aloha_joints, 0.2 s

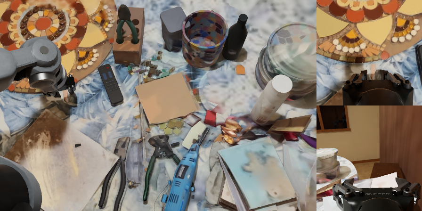R joints -82 79 30 114 9 -24 -7, 540 -212 157, 95 16 -26, 16 -99 -2, 102. L joints 137 -25 -69 -110 -139 15 -60, 230 549 12, 10 18 -98, 87 -48 0, 34. Camera 113 17 993, 28 29 -92, 72 -69 0
[2.385, -0.437, -1.211, -1.927, -2.423, 0.255, -1.045, 0.33, -1.427, 1.382, 0.527, 1.991, 0.159, -0.420, -0.122, 1.00]

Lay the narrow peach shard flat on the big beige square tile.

[2.384, -0.437, -1.211, -1.927, -2.424, 0.255, -1.047, 0.00, -1.427, 1.382, 0.527, 1.991, 0.159, -0.420, -0.122, 1.00]
